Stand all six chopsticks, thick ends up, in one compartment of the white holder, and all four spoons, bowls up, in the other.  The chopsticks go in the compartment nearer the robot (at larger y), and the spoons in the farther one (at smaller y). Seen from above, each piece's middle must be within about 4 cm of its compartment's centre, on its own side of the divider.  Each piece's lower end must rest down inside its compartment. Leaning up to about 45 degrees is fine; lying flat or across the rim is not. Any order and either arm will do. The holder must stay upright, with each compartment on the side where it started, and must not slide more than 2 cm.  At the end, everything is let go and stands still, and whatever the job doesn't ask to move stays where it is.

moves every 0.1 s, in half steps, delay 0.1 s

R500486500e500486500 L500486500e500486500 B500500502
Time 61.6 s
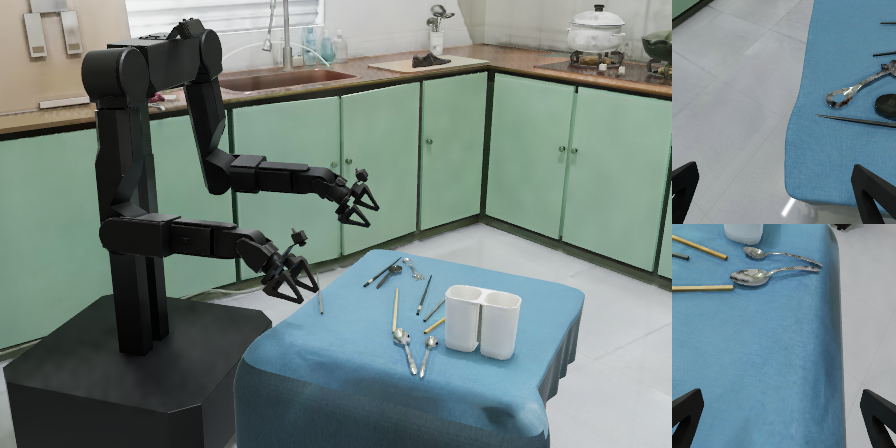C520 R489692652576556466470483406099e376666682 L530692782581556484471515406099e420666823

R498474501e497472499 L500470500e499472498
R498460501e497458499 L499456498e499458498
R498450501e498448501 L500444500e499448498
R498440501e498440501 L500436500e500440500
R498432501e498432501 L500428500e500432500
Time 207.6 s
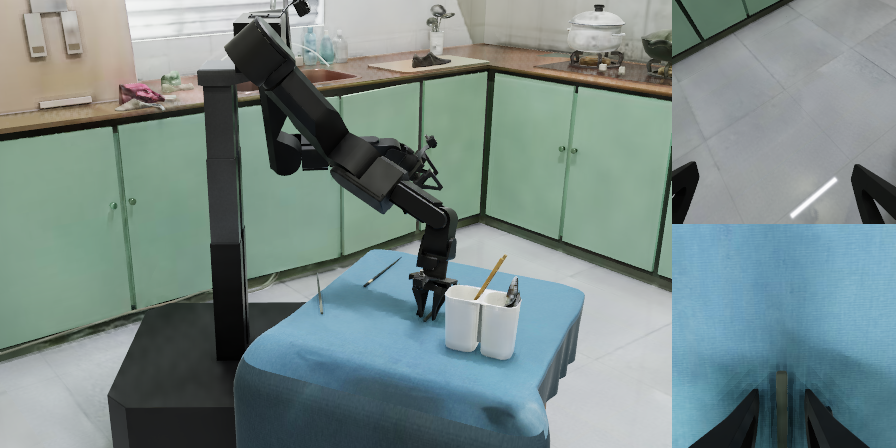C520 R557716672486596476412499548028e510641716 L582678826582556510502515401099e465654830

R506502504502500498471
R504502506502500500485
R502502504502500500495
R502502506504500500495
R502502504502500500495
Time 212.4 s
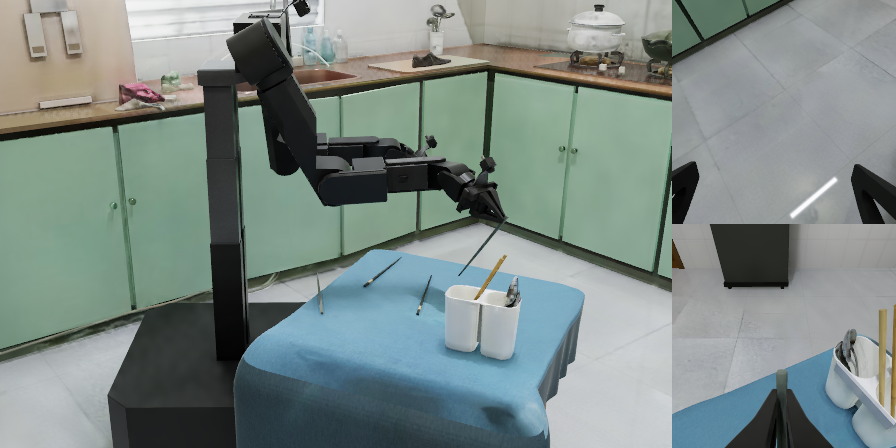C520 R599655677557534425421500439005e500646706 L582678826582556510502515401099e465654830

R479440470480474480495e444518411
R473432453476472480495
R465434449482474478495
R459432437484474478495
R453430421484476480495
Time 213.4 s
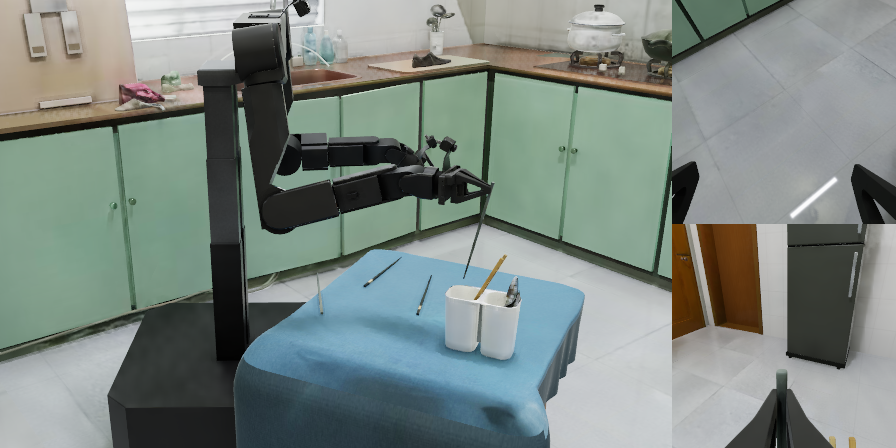C520 R586630655588497453453501412005e471647668 L582678826582556510502515401099e465654830

R481470438498496494495
R477466426494498494495
R479484430496500496495
R483500444496500496495
R485540458
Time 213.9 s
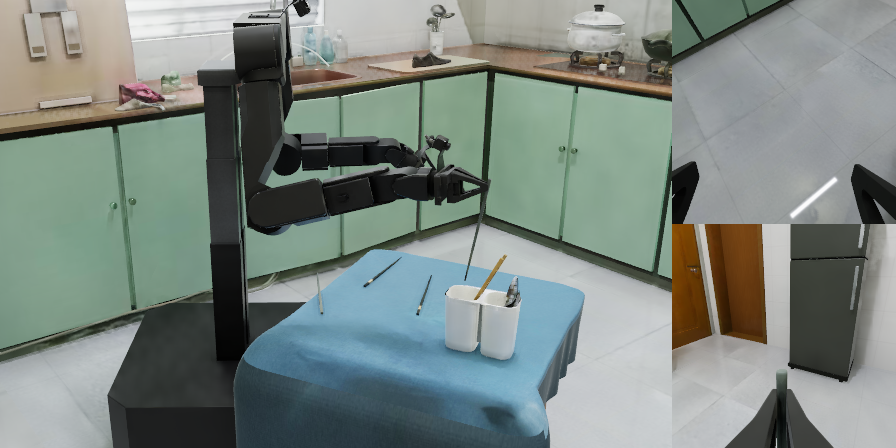C520 R583625644590491458458501409005e465644660 L582678826582556510502515401099e465654830

R489566464
R495566472502504506495
R494572478504504506495
R496574484
R494576482504506506495
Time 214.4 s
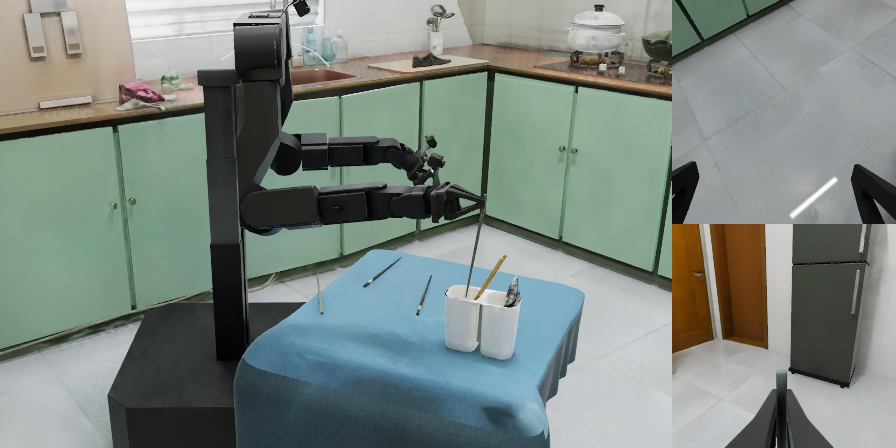C520 R581634642590487459459500409005e461644660 L582678826582556510502515401099e465654830

R494576482504504508495
R496562486
R494560484504504506495e500508516
R494546488504504504495e500508516
R494540486504506504495
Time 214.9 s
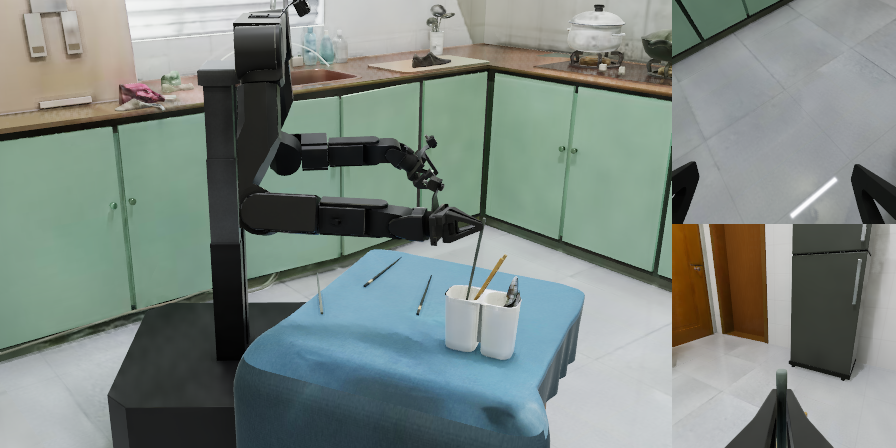C520 R581647642591489459459501409005e461646663 L582678826582556510502515401099e465654830

R496532482
R496532482
R496530486
R498524486
R498522486
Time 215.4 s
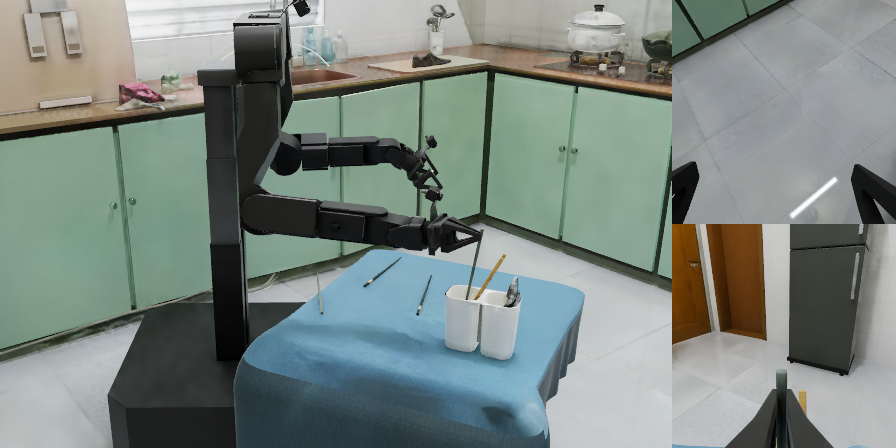C520 R580652641590490458458501409005e461647665 L582678826582556510502515401099e465654830

R498522488
R498522488
R500520488
R500516488
R500512488500502500532
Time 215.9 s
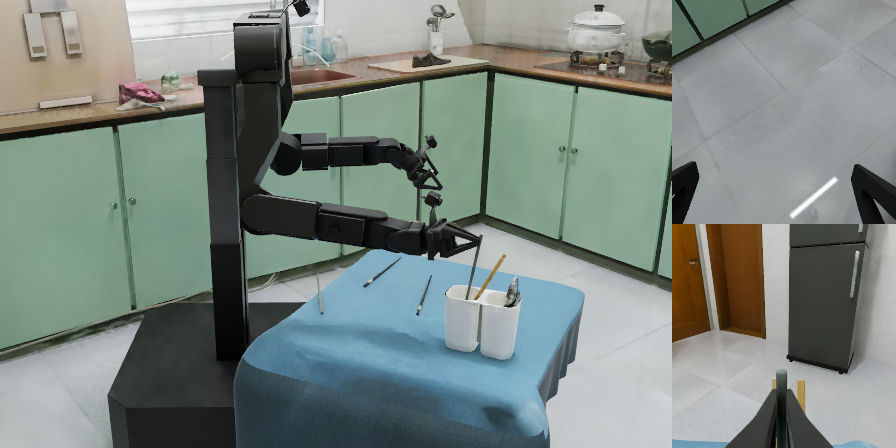C520 R580655641590490458458501409005e461647665 L582678826582556510502515401099e465654830

R500508490500502500532
R500510488502504502524
R500508488502504502506
R502508490
R500506490
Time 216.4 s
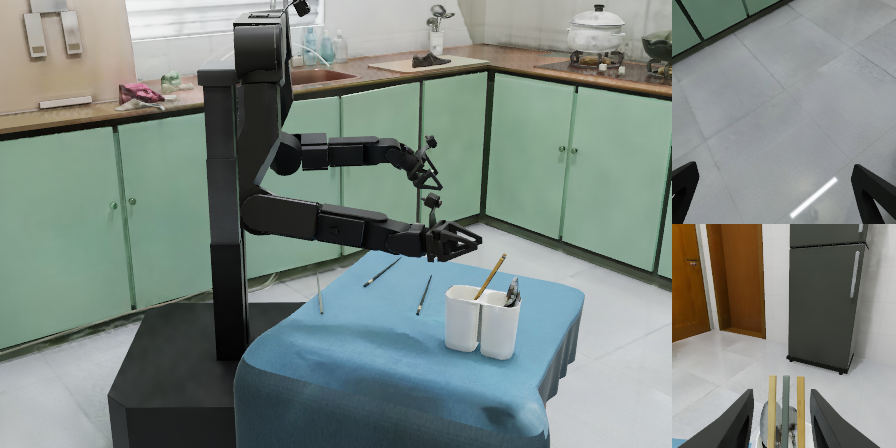C520 R580656641590490458458500409035e461647665 L582678826582556510502515401099e465654830

R500502492
R502498494
R502496496
R502496498
R502496500
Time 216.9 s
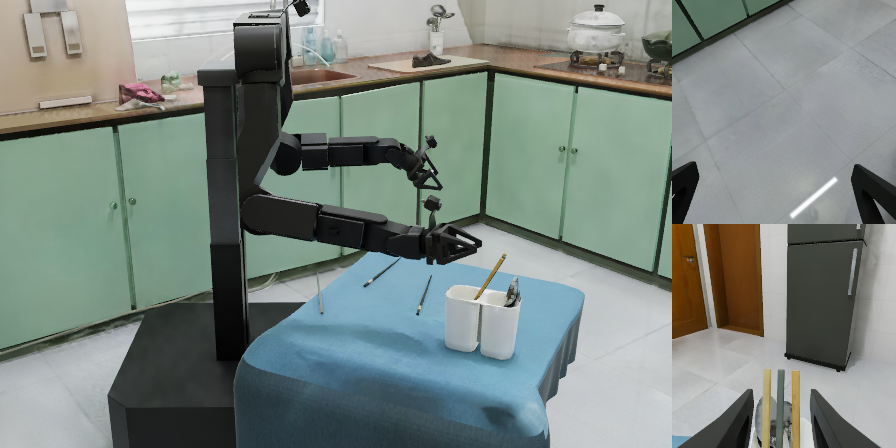C520 R579657640590491457457500410035e461647665 L582678826582556510502515401099e465654830

R502496500
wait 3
R494496504
R488492506
R472488517
R457480527500498500500
R445490545502502506500
R443494557504506510500
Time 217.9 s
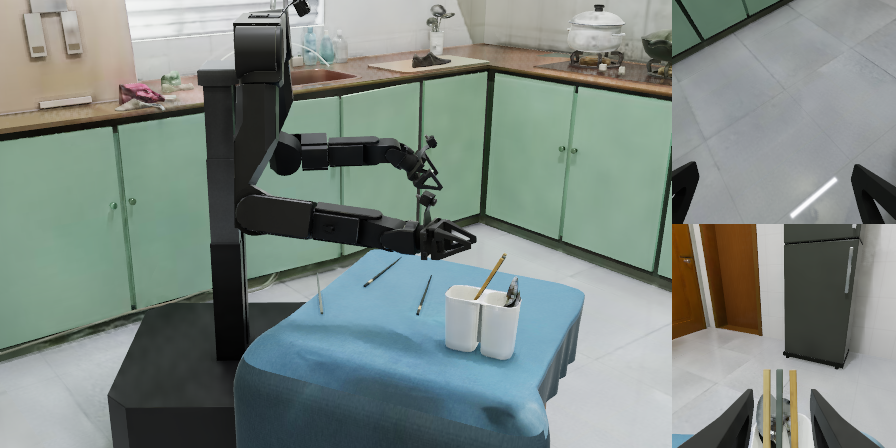C520 R575656641589493455455501411035e457648667 L582678826582556510502515401099e465654830

R455502575510510512500
R461510577512514516500
R472524582516514520500
R477528576516516520500
R481526564518518520500
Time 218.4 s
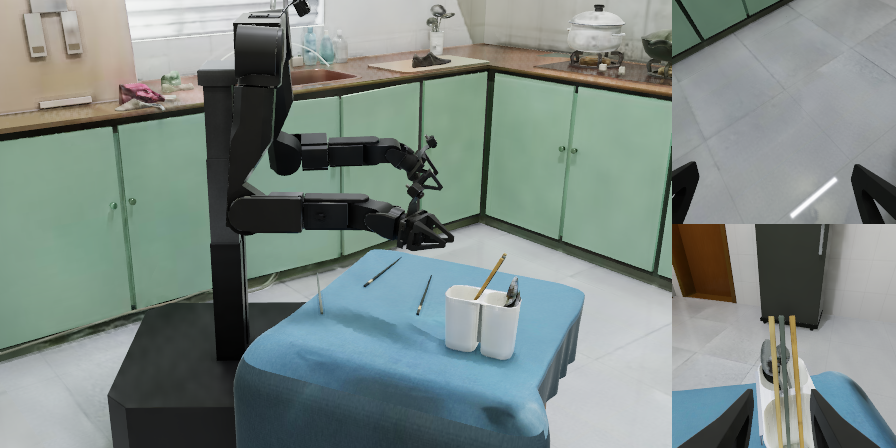C520 R564661654579514441440500420035e452653680 L582678826582556510502515401099e465654830

R487524560520518518500
R497512554518520514500
R499514548520520514500
R499524544522518514500
R495528538520520516500
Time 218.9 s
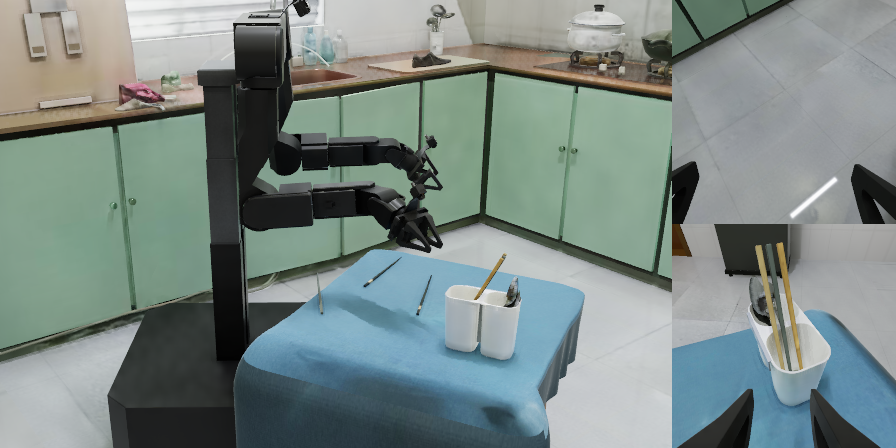C520 R560668665560539431424502435035e458656695 L582678826582556510502515401099e465654830

R495534534522520518500
R497534532524520516500
R496530524522522516500e546496513
R492532518522524516500e548494503
R500528514520520514500
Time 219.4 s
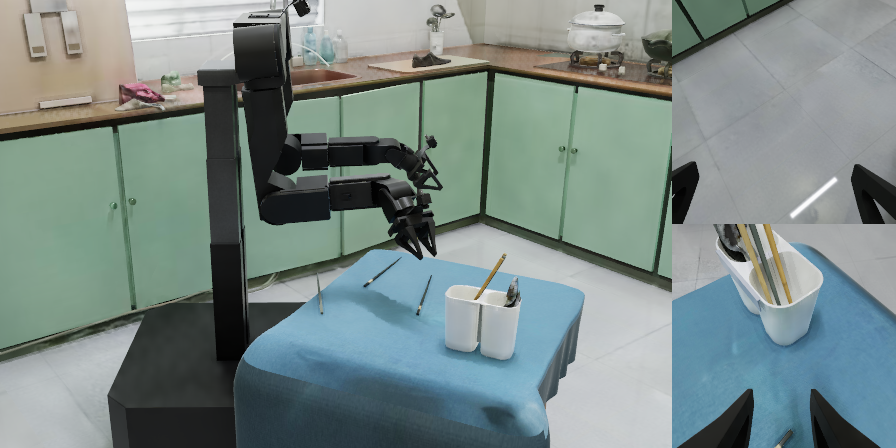C520 R557677672537564433411503454035e469656704 L582678826582556510502515401099e465654830

R502528516522520512500
R498532518524524510500
R494534516526524510500e538492509
R492534512526522510500e536492503
R496530504524522510500
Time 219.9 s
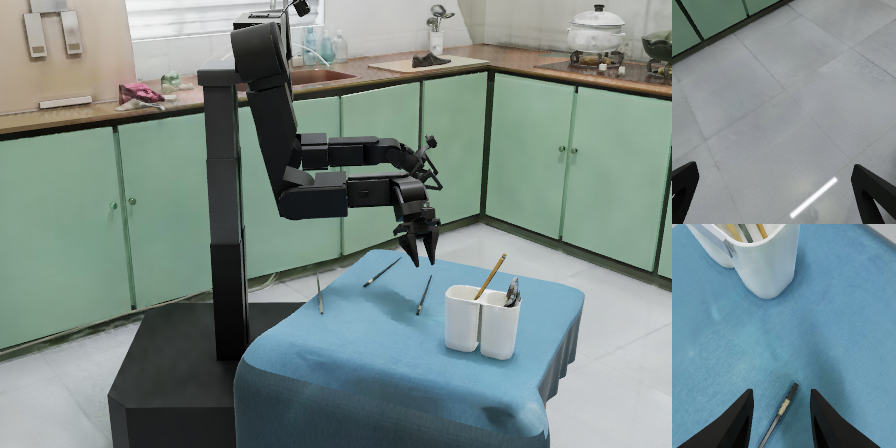C520 R556685678518581445404503473035e479655708 L582678826582556510502515401099e465654830

R494532502526526508500
R496530508526524506500
R494534514530522505500
R494534510530524505500
R494532506528524503500e524492518
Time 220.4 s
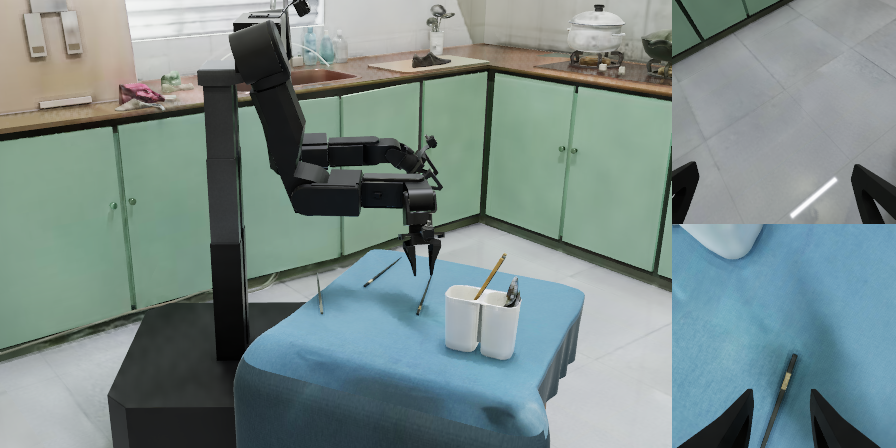C520 R555693680504594465400502495035e486653709 L582678826582556510502515401099e465654830

R498530506528524501500e524490522
R494520510518516500500
R496518504514512500500
R496520504516514500500
R496518500514514500500
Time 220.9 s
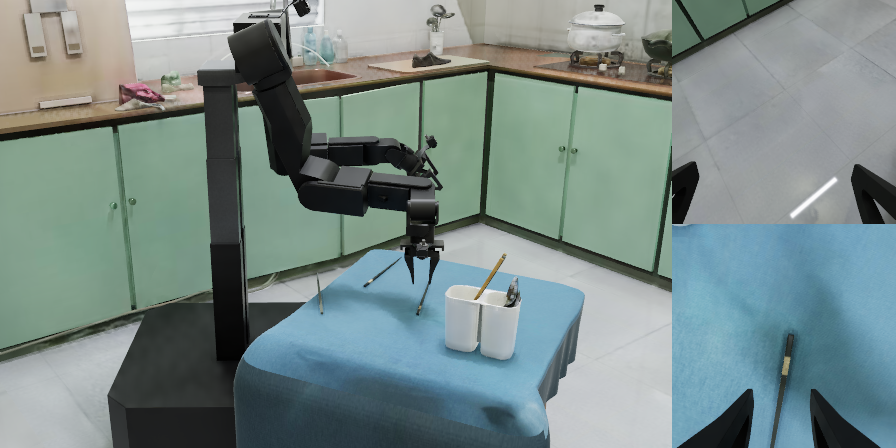C520 R554699682500599485401502512035e491651712 L582678826582556510502515401099e465654830

R500510498510508500500
R496510496508508500500e508496512
R496512496510510498500e510496516
R496512502512512498500
R498512506510508500500
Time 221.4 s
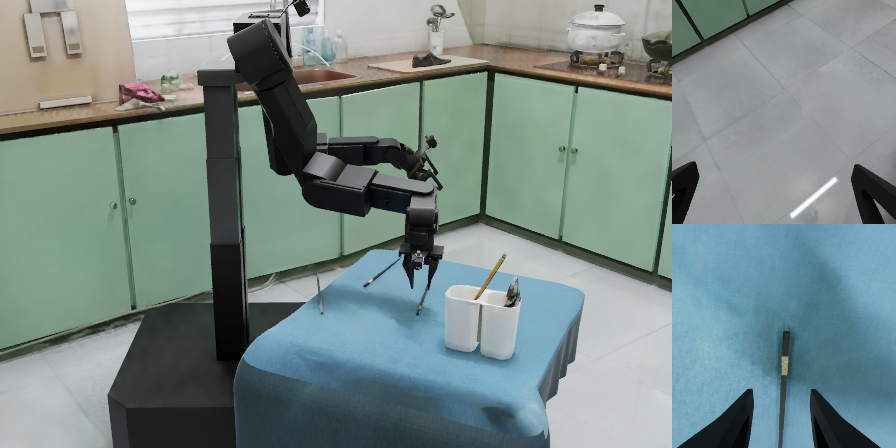C520 R554701682501600495402501522035e493650714 L582678826582556510502515401099e465654830

R498510502508506500500
R498504498
R498502494
R498500492
R498500494
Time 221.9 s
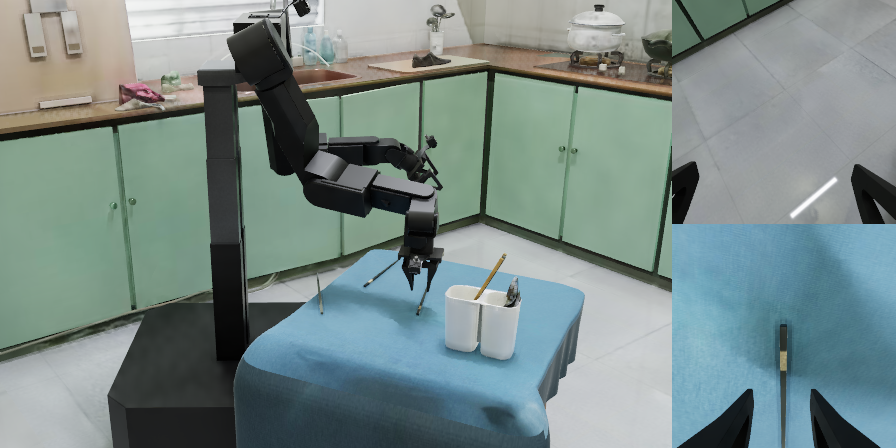C520 R554703683501600501403501525035e493650714 L582678826582556510502515401099e465654830

R498500494
R498500496
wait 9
R498508500
R498514500
R498524502
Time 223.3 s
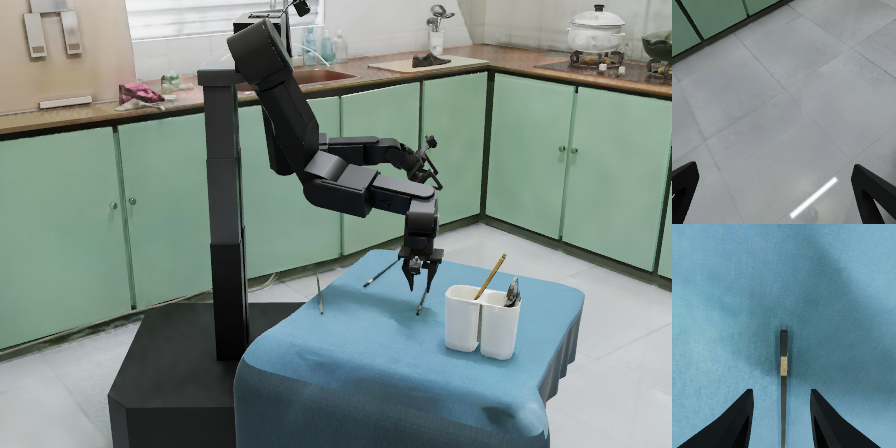C520 R554703682501600499403501524035e493650714 L582678826582556510502515401099e465654830

R498532502
R500536506
R504530508
R506524510
R506514510
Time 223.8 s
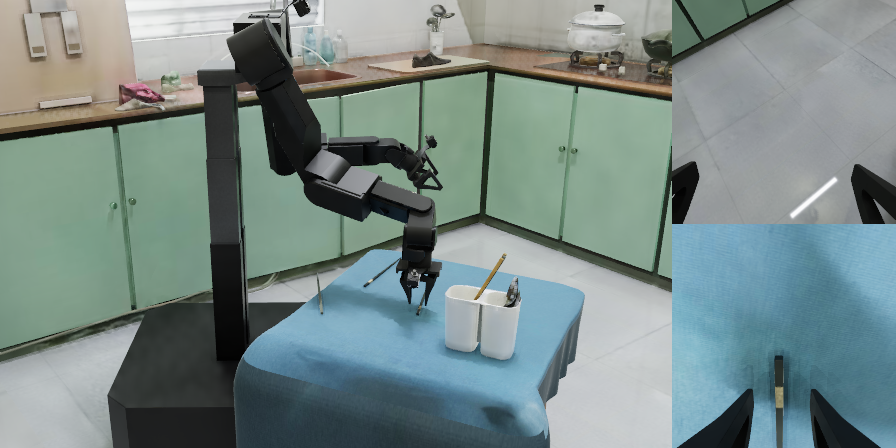C520 R553711681500600499403501524035e494650715 L582678826582556510502515401099e465654830

R506512510
R506512508
R506514510
R506512508
R506510508
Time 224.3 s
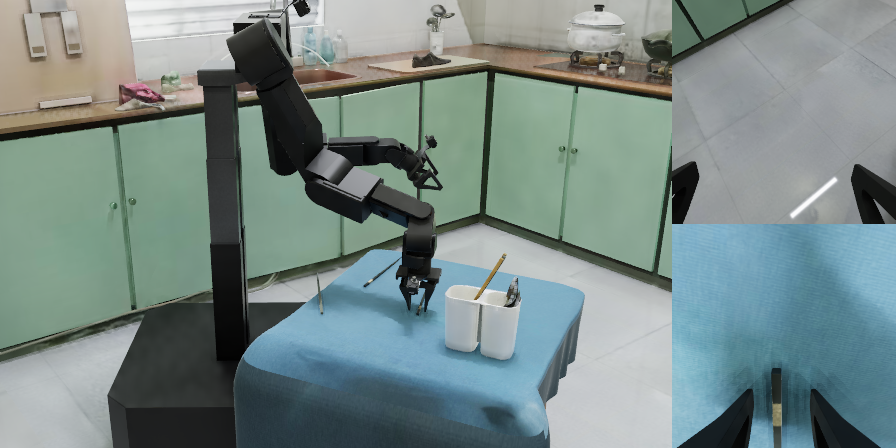C520 R552715682500600499403500524035e494649715 L582678826582556510502515401099e465654830

R506508506
R506506506
R506506504
R506506506e500500488
R504506506e498502488
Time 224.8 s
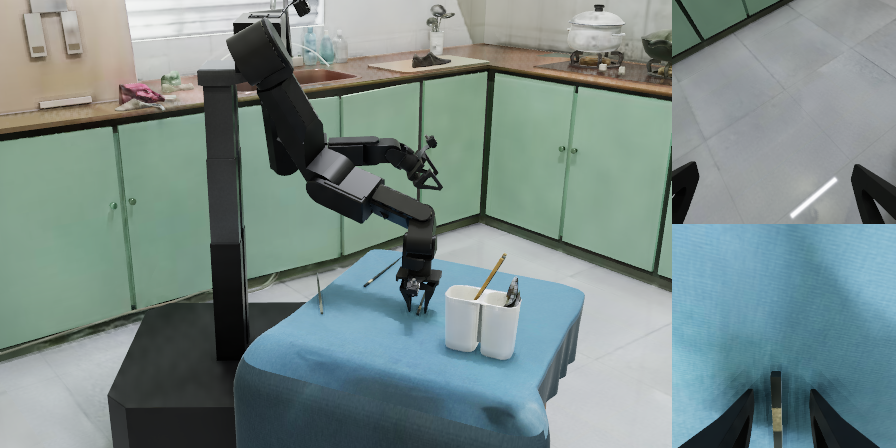C520 R553716682500600500404500526034e495649715 L582678826582556510502515401099e465654830

R504506502
R496504506
R496504508
R496504508
R496504504
R496504502
R494504502
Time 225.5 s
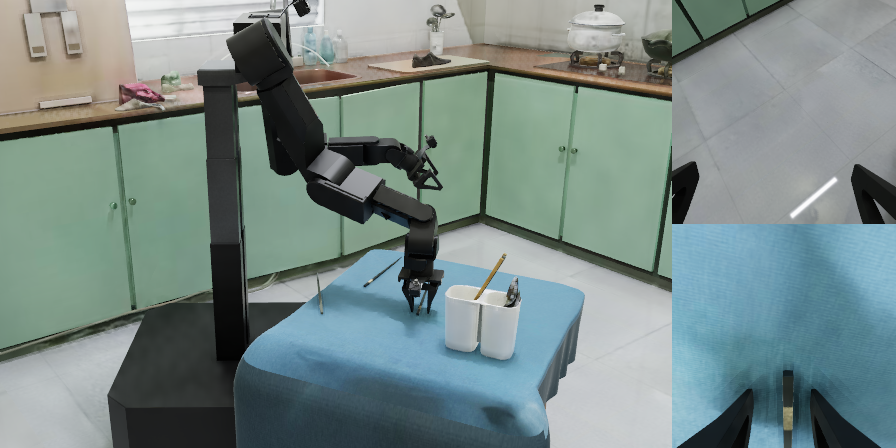C520 R554716682501600500403501525035e495649714 L582678826582556510502515401099e465653830

R494504502
R496504502
R496504502
R496504502
R496504502
R496504502
R496504502
R496502502
R496502504500500502464
R496502502500500502464
R500502502500500500477
R502498500498500500495
R502496500500500500495
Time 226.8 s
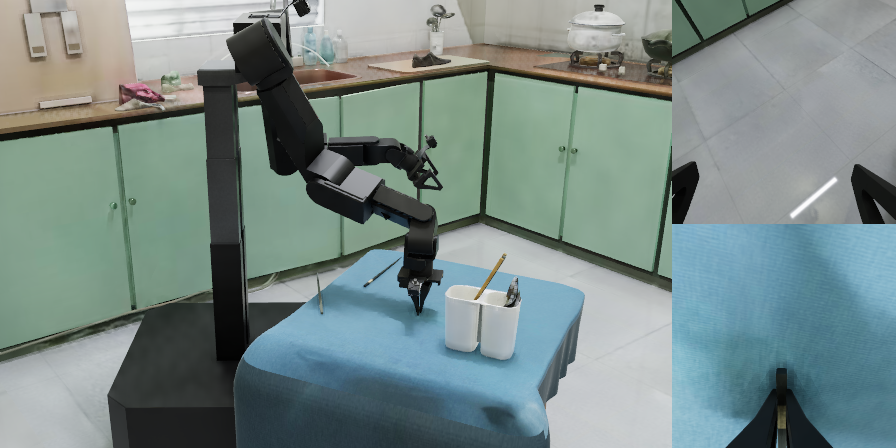C520 R554716682500600500403500526005e495649714 L582678826582556510502515401099e465653830

R502496500500498500495
R502490498
R502484498
R506468494
R508456490
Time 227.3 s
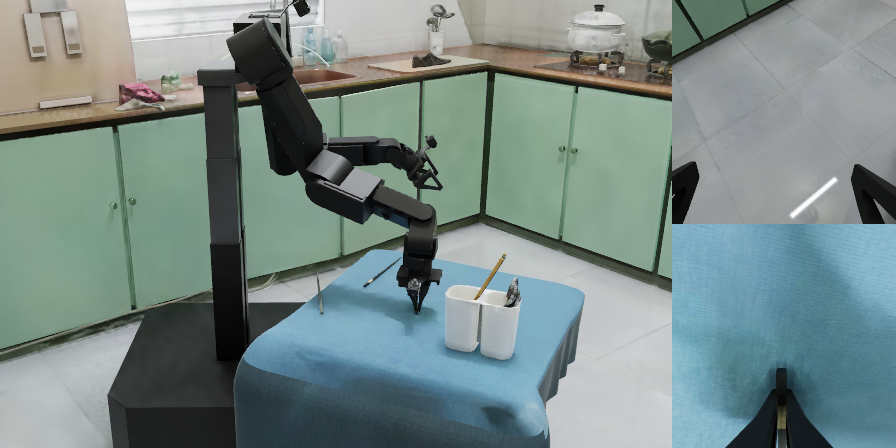C520 R552716684498600503403497525005e495649713 L582678826582556510502515401099e465653830

R518452484492500494495
R526454482492502490495
R524464484494502492495
R518474486494500494495
R518480488494500494495
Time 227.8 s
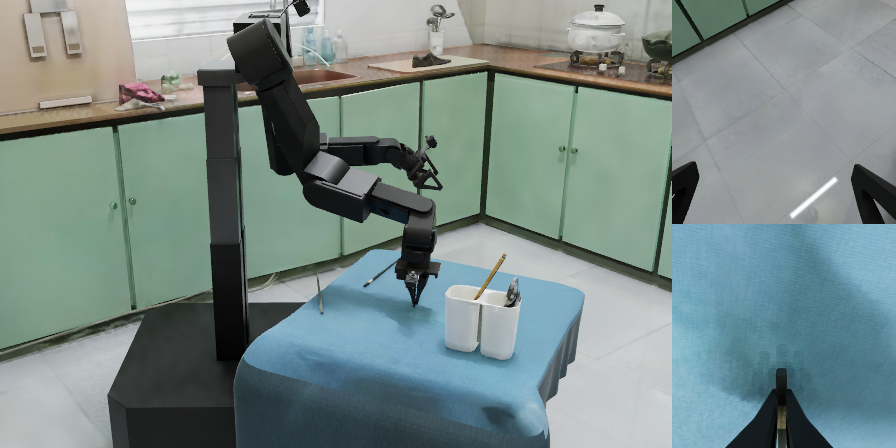C520 R551712684498600503403497525005e493650713 L582678826582556510502515401099e465653830

R516480486494500494495
R518480488496502494495
R518480488496502494495
R516482492496500494495
R514488494
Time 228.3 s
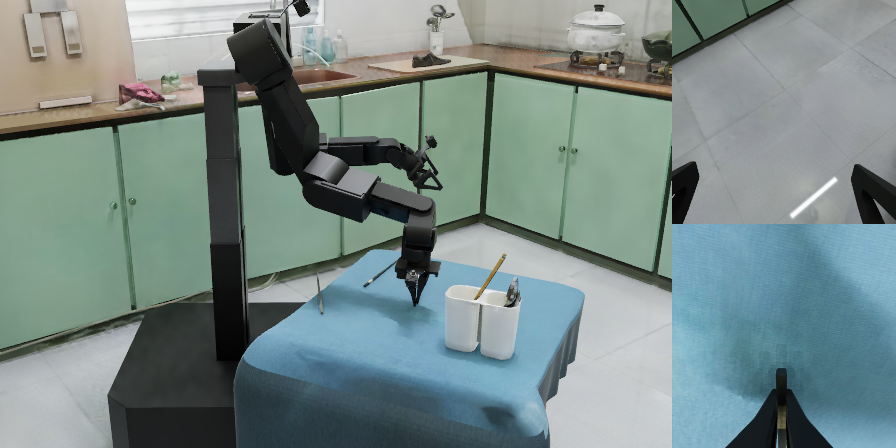C520 R552711683498600501403498525005e493650713 L582678826582556510502515401099e465653830

R510492500
R506496504
R506496502
R506496500
R504496500
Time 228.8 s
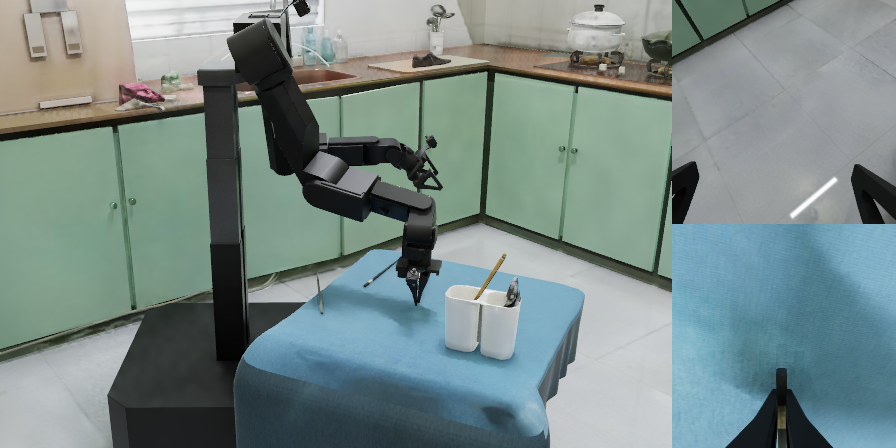C520 R552710682499600500403499525005e493650713 L582678826582556510502515401099e465653830

R504496500
R504498500
hold
hold
hold
hold
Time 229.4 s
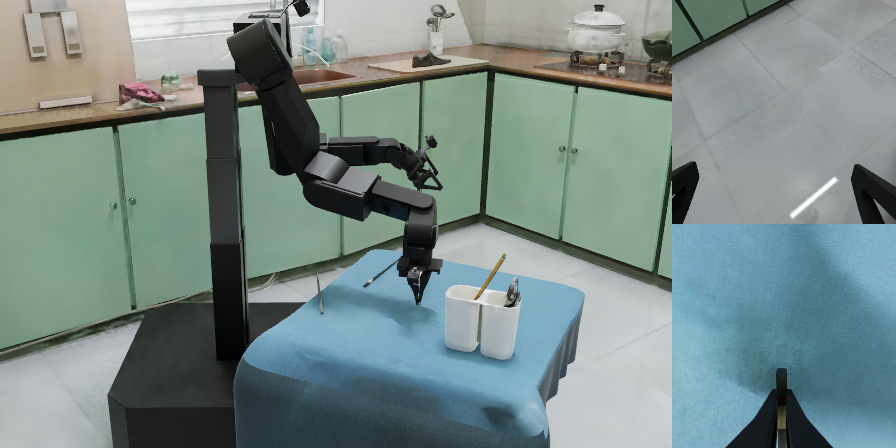C520 R553709682500600500403500525005e493650713 L582678826582556510502515401099e465653830

hold
R500496498498498502495
R502488494496494502495
R508474484488484502495
R509464470480476504495
R509454454474472502495
R501456448470472501495
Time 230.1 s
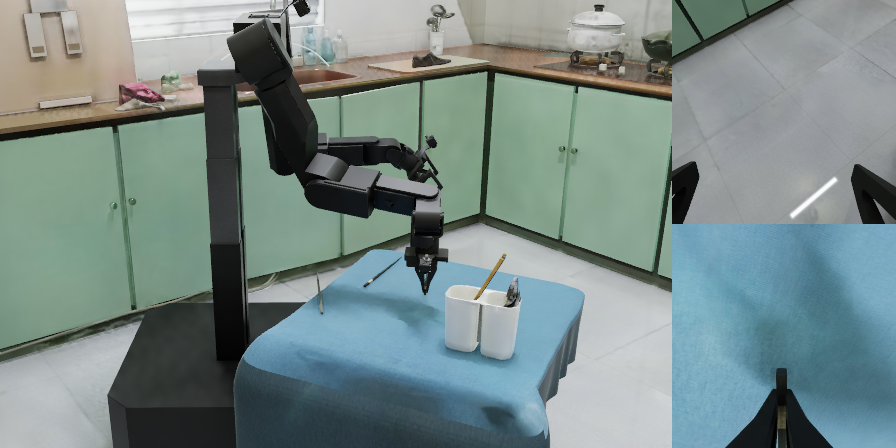C520 R557702682500600492401501512005e494650711 L582678826582556510502515401099e465653830

R499456454470472501495e474510476
R503454460472470499495e474510482
R505454466476472496495
R501452458474472496495
R501450452472472495495
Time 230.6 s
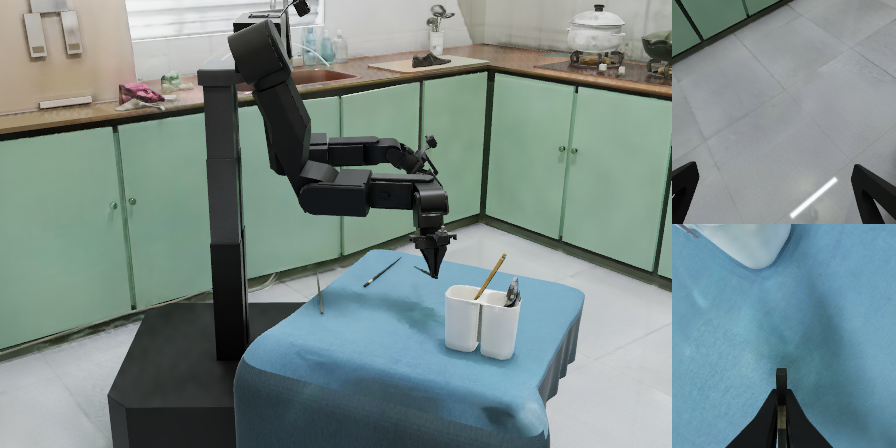C520 R561691674506596472401503487005e491651705 L582678826582556510502515401099e465653830

R505448452472472493495
R505448458474470492495
R503448460474470490495
R501448458474472488495
R503448462476472488495
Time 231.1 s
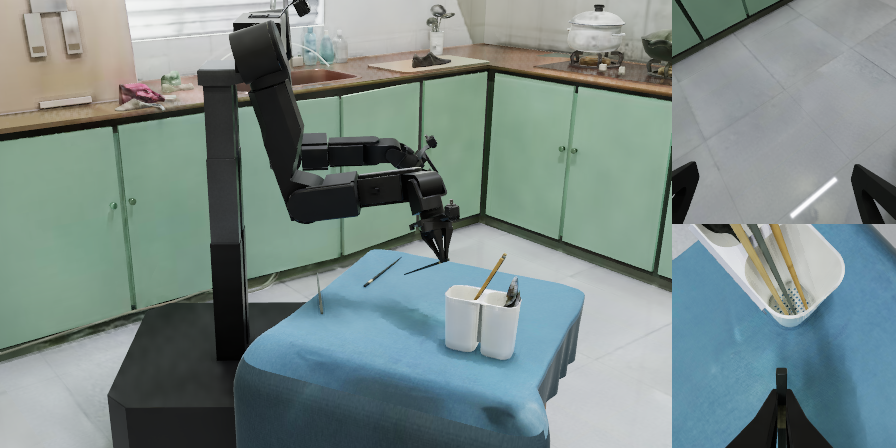C520 R565676665525586455409504458005e484653695 L582678826582556510502515401099e465653830

R505446462478472488495
R505444462478470486495
R505444460478470484495e459498451
R503446462478472484495e457496451
R501448464482474484495
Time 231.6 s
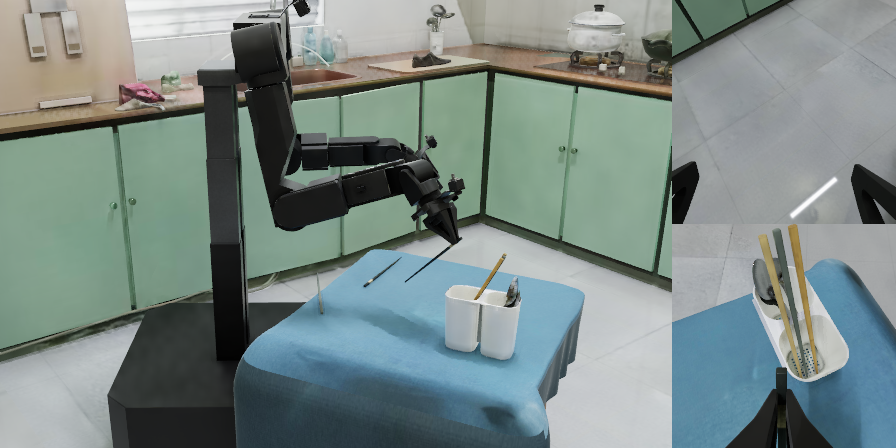C520 R571661658550571450426505433005e476652683 L582678826582556510502515401099e465653830

R499444454480474484495
R501440452480474482495
R501442458484474480495
R499444456486474480495
R499446454486474480495
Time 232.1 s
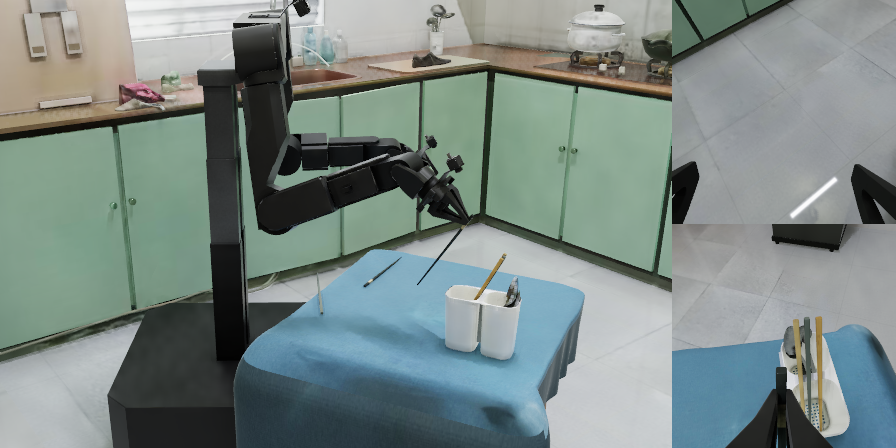C520 R575647652574554459448508415005e469648670 L582678826582556510502515401099e465653830

R499444450484476480495
R501444452486476480495
R501446456490476480495
R501450452490476480495
R501460450492478482495
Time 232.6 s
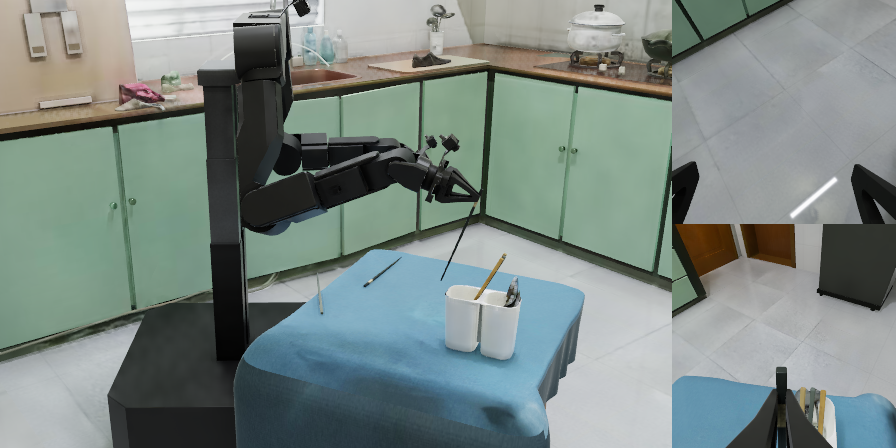C520 R579632646591534476472508404005e462642657 L582678826582556510502515401099e465653830

R501476446494480486495
R501504450496486490495
R499528454498490494495
R493566468
R489592470500502506495
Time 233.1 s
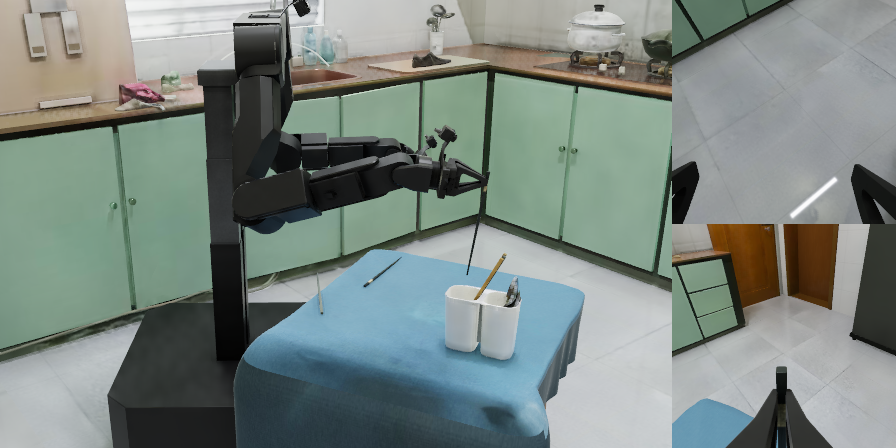C520 R582623641599512496495508400005e459635648 L582678826582556510502515401099e465653830

R488576478500502508495
R488580486502502508495
R490586494
R488592496502502510495
R486590496502502512495
